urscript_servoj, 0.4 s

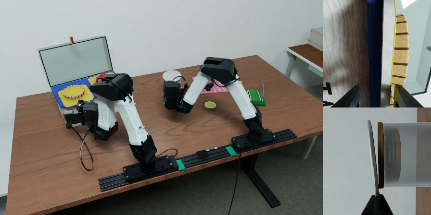R joints 54 125 58 65 73 92, 398 6 156, 94 -35 -1, -1 0 -100, 3. L joints 40 110 25 84 29 -90, 367 457 148, 98 19 -2, 2 0 100, 33. Camera -728 453 922, 75 -27 -61, -33 -94 0
servoj([0.9384, 2.1745, 1.0126, 1.1377, 1.2774, 1.5994]) # right
rq_move(246) # right
servoj([0.6933, 1.9243, 0.4359, 1.4730, 0.5137, -1.5675]) # left
rq_move(162) # left

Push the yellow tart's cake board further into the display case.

servoj([0.9009, 1.8242, 0.8415, 0.8123, 1.2412, 1.5002]) # right
rq_move(255) # right
servoj([0.7794, 1.7193, 0.3906, 1.2605, 0.6837, -0.9999]) # left
rq_move(132) # left
